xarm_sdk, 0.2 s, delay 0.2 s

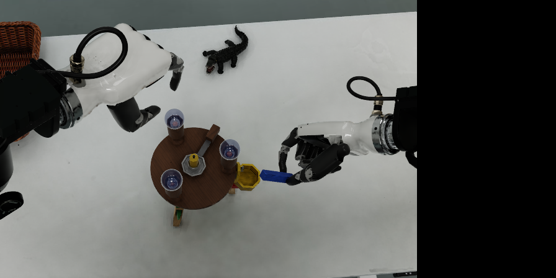R 307 -123 242, -39 91 -16, 82 27 -50, 10, tips -65 121 165, -74 158 183, -68 118 134, -87 121 123, -107 124 112. L 379 43 392, -6 -43 -90, 73 -64 25, 29, tips 29 115 189, 31 179 200, 38 127 148, 59 132 142, 80 136 135. Camera 102 10 931, 37 -3 -93, -9 -100 0
right.set_servo_cartesian([307.2, -123.1, 241.6, -107.4, -58.5, 38.0])
right.set_gripper_position(90)
right.move_thumb(-65.5, 120.6, 165.5)
right.move_index(-73.6, 157.7, 183.2)
right.move_middle(-67.8, 117.6, 134.5)
right.move_ring(-87.4, 120.5, 123.1)
right.move_little(-107.0, 123.7, 112.3)
left.set_servo_cartesian([378.6, 42.7, 391.7, 164.3, 20.7, 43.1])
left.set_gripper_position(263)
left.move_thumb(29.1, 114.6, 189.1)
left.move_index(31.2, 179.4, 199.8)
left.move_middle(37.7, 127.0, 148.3)
left.move_ring(59.1, 131.7, 141.6)
left.move_little(80.5, 135.5, 135.3)

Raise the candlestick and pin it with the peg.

right.set_servo_cartesian([356.4, -55.3, 311.8, -80.9, -47.0, 9.1])
right.set_gripper_position(0)
right.move_thumb(-65.5, 120.5, 165.5)
right.move_index(-73.6, 158.2, 183.3)
left.set_servo_cartesian([379.0, 35.7, 398.5, 164.2, 20.1, 42.1])
left.set_gripper_position(259)
left.move_thumb(29.2, 115.4, 189.0)
left.move_index(31.2, 179.2, 199.8)
left.move_middle(37.6, 126.9, 148.2)
left.move_little(80.4, 135.5, 135.2)
